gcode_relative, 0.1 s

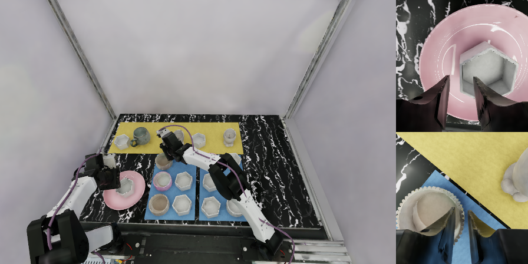R 431 143 49, 57 50 -65, 66 -75 0, 16. L 237 372 64, 46 6 -88, 15 -99 1, 30. Camera -121 -54 885, 65 4 -76, 4 -100 -2

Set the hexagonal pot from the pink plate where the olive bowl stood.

T1 G91 G1 X-1.2 Y-1.4 Z15.9 A0.2 B-0.1 C0.0 S24.0
T2 G91 G1 X-0.9 Y-0.7 Z-4.6 A-0.1 B0.3 C-0.2 S30.5
